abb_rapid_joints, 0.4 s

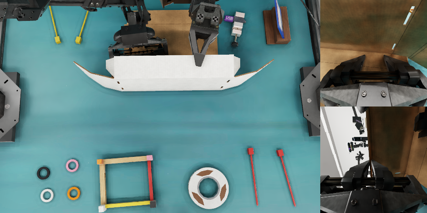R joints -39 29 10 65 102 -43, 69 -84 158, -95 23 -19, 18 -6 -98, 3. L joints 31 43 -1 -51 85 139, 71 49 16, -84 -9 -53, -10 100 -2, 56. Camera -166 4 766, 21 0 -98, -2 -100 0
T_ROB_R: MoveAbsJ [-39.2,29.2,10.1,65.1,101.6,-43.4], vmax, fine, tool0;
T_ROB_R: g_MoveTo 2.9;
T_ROB_L: MoveAbsJ [31.1,43.3,-0.7,-50.6,85.0,139.2], vmax, fine, tool0;
T_ROB_L: g_MoveTo 56.3;

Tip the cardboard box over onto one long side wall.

T_ROB_R: MoveAbsJ [-39.5,31.8,9.3,66.8,103.1,-44.3], vmax, fine, tool0;
T_ROB_R: g_MoveTo 0.0;
T_ROB_L: MoveAbsJ [31.6,41.0,-0.7,-49.9,87.5,136.9], vmax, fine, tool0;
T_ROB_L: g_MoveTo 55.7;
